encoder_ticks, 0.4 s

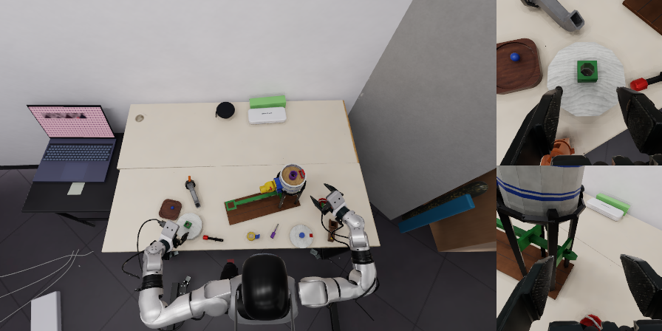R joints -14 -72 -12 -6 52 24 38, 346 -233 197, 80 53 -28, 59 -78 20, 69. L joints 39 81 33 -5 -58 25 -41, 231 324 84, 62 -33 -71, -46 -89 0, 54. Camera 20 39 1116, 44 0 -90, -2 -100 -1
1885,1231,1913,1977,2640,2327,2478,69,2489,2967,2426,1988,1385,2329,1581,54

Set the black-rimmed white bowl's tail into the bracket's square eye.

1885,1231,1913,1977,2640,2327,2478,70,2456,2976,2380,1997,1378,2321,1599,55
